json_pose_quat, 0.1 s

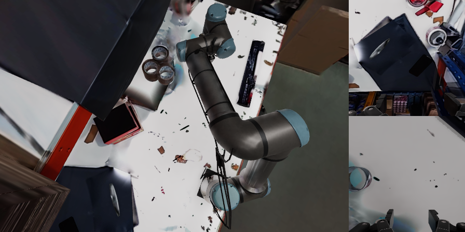R 326 -796 194, 0 0 -100, -69 72 0, 58. L 379 235 428, 47 0 -88, 1 100 1, 87. Camera 259 -230 1079, 9 -22 -97, -92 -39 0
{"right": {"position": [0.326, -0.796, 0.194], "rotation": [0.001, 0.372, -0.928, -0.001], "gripper": 0.058}, "left": {"position": [0.379, 0.235, 0.428], "rotation": [0.245, 0.006, 0.970, 0.001], "gripper": 0.087}}

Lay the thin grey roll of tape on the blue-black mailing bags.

{"right": {"position": [0.369, -0.889, 0.126], "rotation": [0.000, 0.362, -0.932, -0.001]}}
